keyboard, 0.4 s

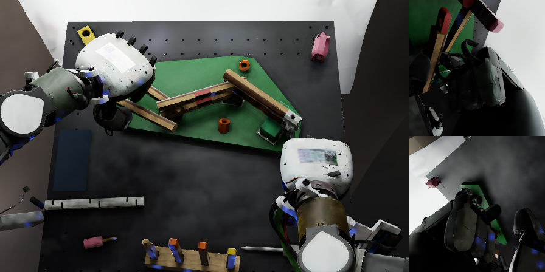R 101 782 221, -59 80 15, -28 -2 -96, 22, tips 41 94 65, 43 47 71, 23 74 2, 36 73 -13, 47 71 -29. L -136 768 363, 39 91 -16, 44 -3 90, 13, tips 35 -90 74, 32 -49 76, 25 -73 17, 41 -70 5, 56 -67 -8. Camera 854, -3 93 37, 100 3 0

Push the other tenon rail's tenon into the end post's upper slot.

R> d8 f19 s40 q5 l1 z7 L> d15 r1 w17 k1 e4 j2 x13
